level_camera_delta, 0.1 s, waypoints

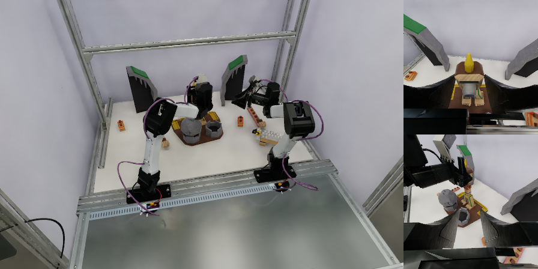R 171 763 1074, -92 -4 39, 39 -1 92, 49. L -45 769 1140, -36 2 93, 93 2 36, 72. Camera 999, 0 69 73, 100 0 0

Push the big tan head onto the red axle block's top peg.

R500500500500500500501 L500493501502501498459
